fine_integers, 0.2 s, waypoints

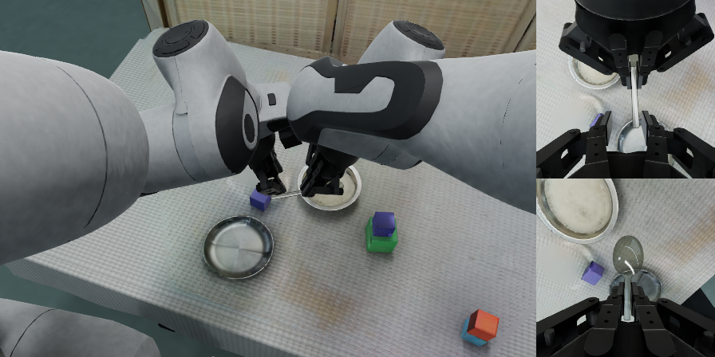R 405 55 167, -17 28 -94, -89 -46 2, 7. L 388 113 193, 16 -31 -94, -90 -43 -1, 34. Camera -5 1 812, 52 17 -84, 32 -95 1
40473,5511,16660,-25206,15357,4408,676,38786,11306,19302,24757,-15641,4557,3413

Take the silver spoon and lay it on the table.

38631,1668,15590,-26477,13294,4584,8,38448,13762,18752,24617,-15466,3054,3446
